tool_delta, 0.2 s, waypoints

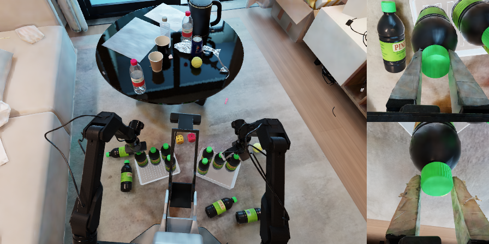R 321 1077 454, 9 100 2, -43 2 90, 30. L -229 1093 477, -1 100 8, 98 -1 19, 30. Camera 1309, 2 85 53, 100 -2 0

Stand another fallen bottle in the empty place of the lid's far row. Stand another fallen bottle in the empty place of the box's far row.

R505497536501501500490 L498501525500501500490
